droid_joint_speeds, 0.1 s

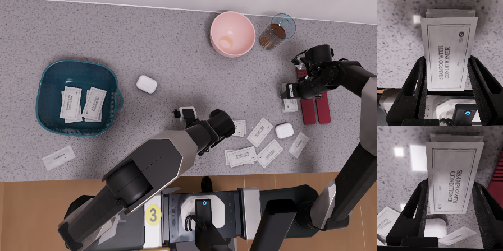R joints 4 122 -81 40 1 1, 365 -303 33, 0 0 -100, 6 -100 0, 46. L joints -55 121 -73 38 6 -58, 202 57 37, 0 0 -100, 7 -100 0, 46. Camera 152 197 857, 14 -18 -97, -2 -98 18

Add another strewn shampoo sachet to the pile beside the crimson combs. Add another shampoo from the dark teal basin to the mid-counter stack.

[0.01, 0.02, 0.03, -0.05, 0.00, 0.01, 0.63, 0.00, 0.08, -0.03, -0.03, 0.00, 0.00, 0.63]
